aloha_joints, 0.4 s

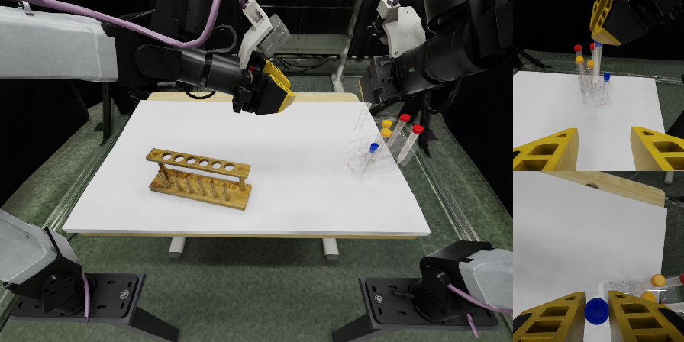R joints 23 60 62 -46 9 -1, 289 -219 246, 72 13 -68, 28 -95 12, 15. L joints -42 87 67 -6 36 17, 264 -58 253, 14 -92 -36, -99 -15 -1, 35. Camera -104 -18 466, 66 2 -75, 2 -100 -1
[-0.737, 1.526, 1.167, -0.111, 0.631, 0.300, 0.37, 0.398, 1.047, 1.080, -0.795, 0.161, -0.013, 0.16]

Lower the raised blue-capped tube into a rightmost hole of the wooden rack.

[-0.770, 1.596, 1.271, -0.143, 0.587, 0.269, 0.36, 0.369, 1.179, 1.312, -0.998, -0.169, -0.307, 0.11]
